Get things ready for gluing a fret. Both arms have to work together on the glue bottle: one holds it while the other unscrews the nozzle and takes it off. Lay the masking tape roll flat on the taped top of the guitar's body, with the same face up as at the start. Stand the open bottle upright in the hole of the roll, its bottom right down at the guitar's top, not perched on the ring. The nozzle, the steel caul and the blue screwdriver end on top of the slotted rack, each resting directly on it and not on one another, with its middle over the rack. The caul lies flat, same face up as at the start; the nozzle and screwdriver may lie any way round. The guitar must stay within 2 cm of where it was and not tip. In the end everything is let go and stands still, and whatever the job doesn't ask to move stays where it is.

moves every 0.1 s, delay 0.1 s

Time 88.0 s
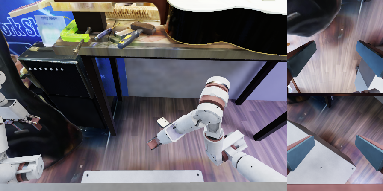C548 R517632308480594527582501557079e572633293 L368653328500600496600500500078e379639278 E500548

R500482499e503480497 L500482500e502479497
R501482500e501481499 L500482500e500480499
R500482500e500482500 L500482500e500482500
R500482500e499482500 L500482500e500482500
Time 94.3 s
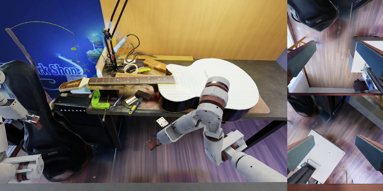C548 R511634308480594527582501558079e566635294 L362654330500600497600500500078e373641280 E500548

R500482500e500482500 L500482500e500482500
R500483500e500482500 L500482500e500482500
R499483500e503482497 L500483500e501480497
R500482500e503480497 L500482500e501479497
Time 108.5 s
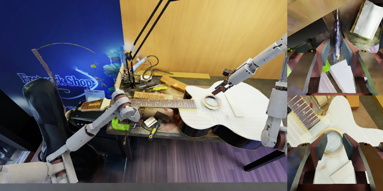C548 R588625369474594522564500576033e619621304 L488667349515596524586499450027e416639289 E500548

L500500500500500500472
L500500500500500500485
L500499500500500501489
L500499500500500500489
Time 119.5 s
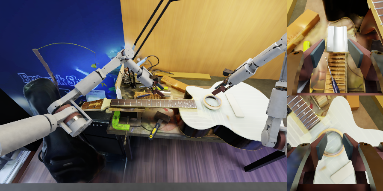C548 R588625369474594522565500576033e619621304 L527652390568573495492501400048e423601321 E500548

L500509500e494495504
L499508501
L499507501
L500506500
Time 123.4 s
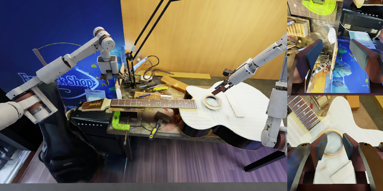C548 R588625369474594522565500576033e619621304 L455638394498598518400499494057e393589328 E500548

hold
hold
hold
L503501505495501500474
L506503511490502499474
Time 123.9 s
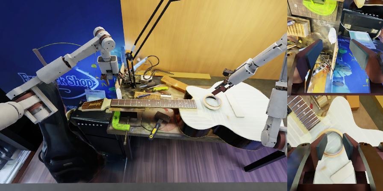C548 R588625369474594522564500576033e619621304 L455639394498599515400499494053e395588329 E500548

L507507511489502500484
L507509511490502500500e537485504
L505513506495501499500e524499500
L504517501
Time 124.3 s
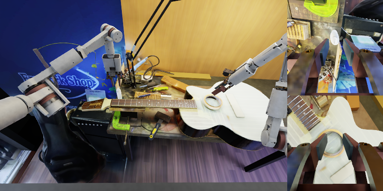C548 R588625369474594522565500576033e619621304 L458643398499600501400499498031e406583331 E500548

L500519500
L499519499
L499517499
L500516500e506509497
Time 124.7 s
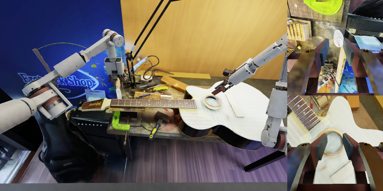C548 R588625369474594522565500576033e619621304 L459649399501600501400501498031e407586330 E500548

L500509500e506505498
L500503499
hold
hold
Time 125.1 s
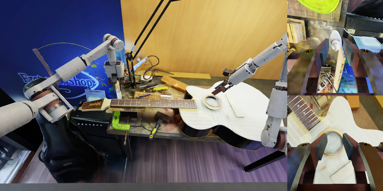C548 R588625369474594522565500576033e618621304 L457654399499600501400499498031e408588329 E500548

hold
R490498501502500503527 L500499500499500500469
R480498501504499506527 L500499500500500500469
R464497500506498510516 L500490500500500500481
R451496500509498513500 L500481499500500500485
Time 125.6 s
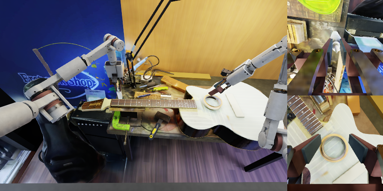C548 R582624369468591526564501577059e615624302 L458653398500600500400500498015e408588329 E500548

R443496499511497515500 L501470497500493500485
R440495499511497516500 L501463495500487500485
R439496499511497516500 L505452492500483500490
R438496499512497516500 L508445488500479500490
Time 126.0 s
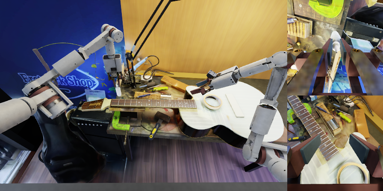C548 R557622370447575539561501579060e602635293 L458640396499600500401499483015e409584330 E500548

R438496498511497517500 L522450483501477500490e523489500
R439496498511497517500 L535458479501476500490e533492498
R439496498511497516500 L547470475500478499490
R438497497510497516500 L551479473500479499490
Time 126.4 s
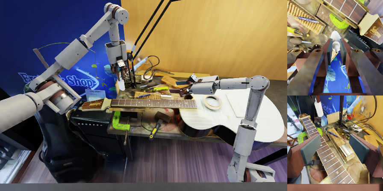C548 R530619371429551549557501582060e585645277 L469621388499600500415499448015e418579330 E500548

R444497497509498515500 L548484475500481499490
R450498497508498514500 L543486478500484500490
R464499497506498510500e488505475 L530490484500489500490
R477500497503498506500e501503487 L520493490500494500490e507490500
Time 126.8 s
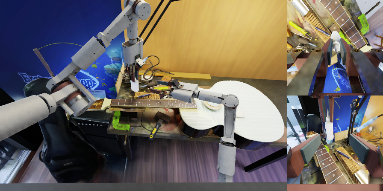C548 R507617370419527552554501584060e571650261 L488614378500600500432500426015e432577328 E500548

R490500499 L509496495e500491502
L500498500
hold
hold
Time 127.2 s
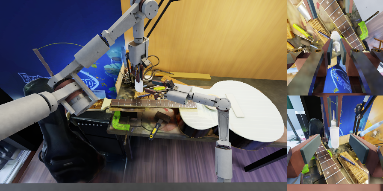C548 R503616370418522552554501584060e570650258 L492613376500600501435500424015e434575328 E500548

hold
R491502505500500500490
R482504511500500500490
R477507515500500499494
R472506517e500497512
R476504514e506498512
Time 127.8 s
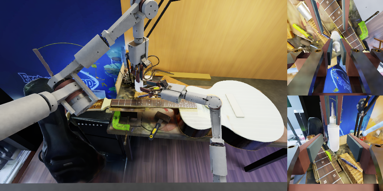C548 R495620375418523552554501584050e568649260 L492613376500600500435500424015e434575327 E500548

R481504511
R490502506
R498499501
hold
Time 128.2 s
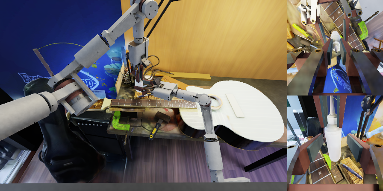C548 R489622379418523552553501584050e569649263 L492613376500600500435500424015e434575328 E500548

hold
hold
R500500500500500500460
R500500500500501500460
R500499500500500500463
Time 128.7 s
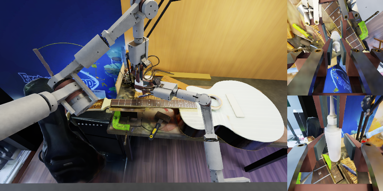C548 R489622379418523552553500584033e569649263 L492613376500600501435500424015e434575328 E500548

R500499500500500500473
R500499500500501500474
R500500499500500500474
L500499500500477500490
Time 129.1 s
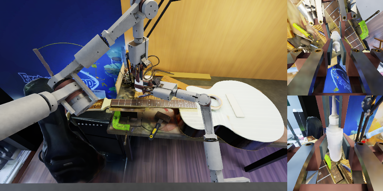C548 R489621379418524552554500584027e568648263 L492613377499600501435500424015e435575327 E500548

L501499500500453500490
L501499500500449500490
Re513501503 L501499500500449499490e504500498
Re516502504 L502499500500449499490e501499500
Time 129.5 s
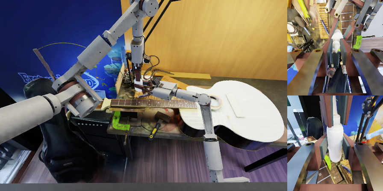C548 R489621379418523552553500585026e569648264 L491612377499600501497501400015e438576326 E500548

L500499501500451500490
L500499501500450500490
L501499500500450500490
L500499500500451500490
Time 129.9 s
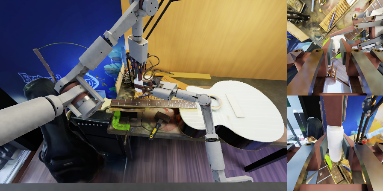C548 R489621379418523552553500584026e572649264 L491612378500600501571501430015e440577325 E500548

Re512501504 L499499501500451500490
Re512501504 L499499500500450500490
L499498500500451500490
L499498500500451500490
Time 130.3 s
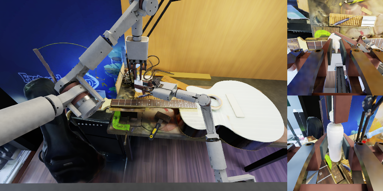C548 R489622379418523552553500585026e574649265 L491611378499600501600501502015e440576325 E500548

L499499500500450500490
L500499500500450500490
L500499499500450500490
L500496499500474500490
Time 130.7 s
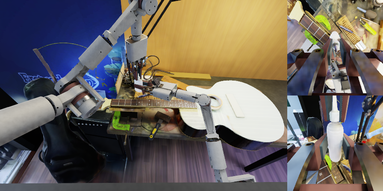C548 R489621379418523552554501584026e574649265 L490611378499600501567500574015e439576325 E500548

Re508500502 L500493500
Re508500503 L500490500e490487507
L501490500e488485508
L498494502
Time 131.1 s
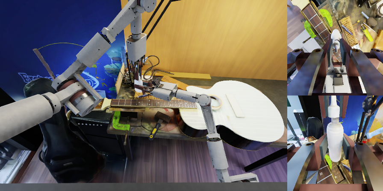C548 R489621379418523552554500584026e576650266 L492608377500600499558500582015e438574326 E500548

L499498501
hold
hold
R510499499 L498499508
R520499498 L496498515
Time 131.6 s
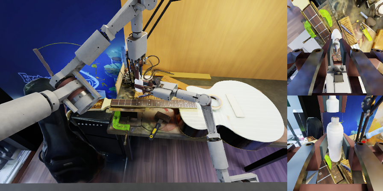C548 R490621379418523552553500585026e578650265 L491608377500600500558500582015e437572327 E500548

R536500496 L495498517
R548500493 L495500517
R558501493 L496509516500501500490e493488504
R561501493 L496518515e492495504
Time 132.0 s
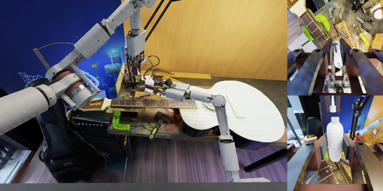C548 R506620376417522552553501585027e587651263 L490609385500600500558500581015e437567328 E500548

R563501494 L494528513500503501490
R563501493 L496537510500504500490
R563501492 L497541509500504500490
R562500492 L497541509499504500490
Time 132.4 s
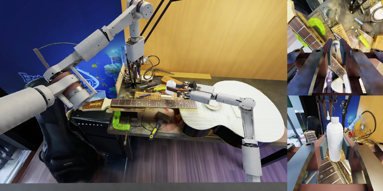C548 R536620373417522552553501585027e604651258 L489623391501600501563499578015e434570328 E500548

R562501493 L497540509499504500490
R562500493 L496540510500504501490
R562500493e525494492 L497532507
R562501492e523493493 L498523504500502500490
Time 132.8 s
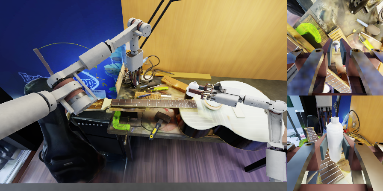C548 R559620369418522552553500585026e617649255 L487638395500600500566500575015e434574328 E500548

R556499493 L499511502
R551500494 L499503500e497495502
R537500496 Le497493503
R524500498 L498500500
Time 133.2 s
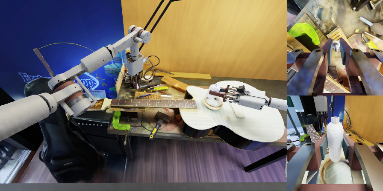C548 R582620366418522552554500584026e626646252 L487644395501600500568500573015e433576328 E500548

R511500499
R503499500
hold
hold
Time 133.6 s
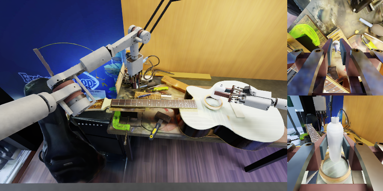C548 R586620366418523552554500584026e628645252 L487644395500600500568500574015e433575328 E500548

R501508499 L502508501
R502516498 L505517502
R501521498 L505526501
R501524499 L505531501
R500518499 L502524500
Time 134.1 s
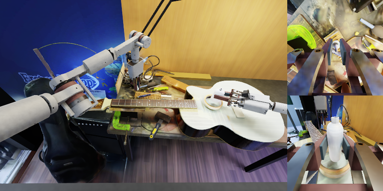C548 R588627365418523552554499584026e628646249 L488651397501600501567499574015e435576327 E500548

R499511499 L501515498
R500508500 L500510499
R500507500 L500508500e501496500
R500503500 L500504500e502494501
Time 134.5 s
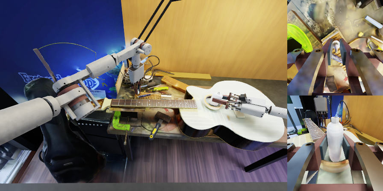C548 R588632365418523552554500584026e626647247 L489658397501600500567499574015e436578326 E500548

hold
hold
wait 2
R500500500500500500529 L500499500500500500514
R500500500500500500529 L500499500500500500513
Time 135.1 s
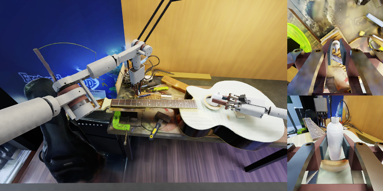C548 R588633365418523552554500584028e626647247 L489659397500600500568499573015e437578326 E500548

R500499500500500500524 L500500500500500500511
R500499500500500500506
hold
hold
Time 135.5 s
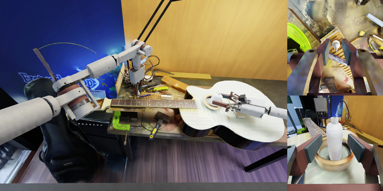C548 R588633365418523552554500584054e627647247 L489659397500600500568499573026e436577326 E500548

hold
R509496494 L500487500
R518492488 L500475500
R527484483 L498462498
R534477479 L495452494
R527480484 L494463494
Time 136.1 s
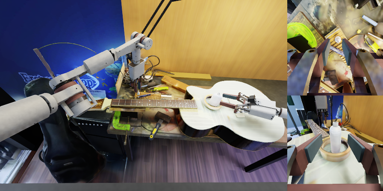C548 R596628359418522552554500584054e631645244 L488648395500600500568500573026e434575328 E500548

R518485490 L495476494
R509492495 L497489496
R502498499 L499497500
hold
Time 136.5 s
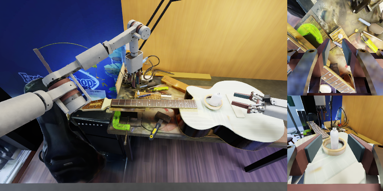C548 R603623356418522553554500584054e636643243 L486638393500600501568500573026e429574329 E500548

hold
hold
hold
hold
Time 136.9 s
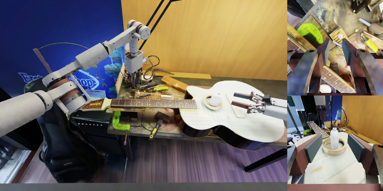C548 R603623356418522553554500584054e636643243 L486638393500600501568500573026e429574329 E500548

hold
hold
hold
hold
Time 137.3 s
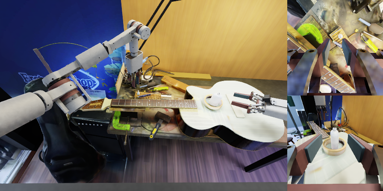C548 R603623356418522553554500584054e636643243 L486638393500600501568500573026e429574329 E500548

hold
hold
hold
hold
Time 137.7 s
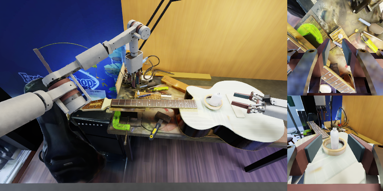C548 R603623356418522553554500584054e636643243 L486638393500600501568500573026e429574329 E500548

done
